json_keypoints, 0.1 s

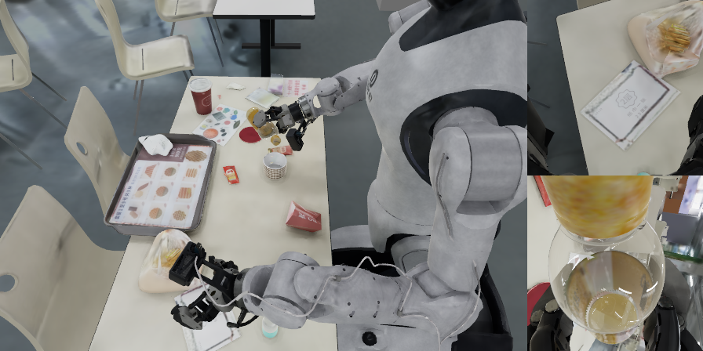R 395 -227 150, 87 29 -38, 38 9 92, 59. L 459 354 215, 78 -20 -59, -26 -97 -1, 120. Camera 283 663 913, 7 -67 -74, -99 -11 0
{"right": {"points": [289.7, -262.4, 196.6, 379.8, -230.5, 114.0, 409.5, -223.6, 186.9]}, "left": {"points": [364.5, 378.1, 285.7, 440.6, 286.1, 214.7, 476.6, 421.5, 215.9]}}

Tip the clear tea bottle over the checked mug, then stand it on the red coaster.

{"right": {"points": [284.0, -269.2, 175.1, 386.7, -251.1, 108.5, 402.4, -235.0, 164.4]}}
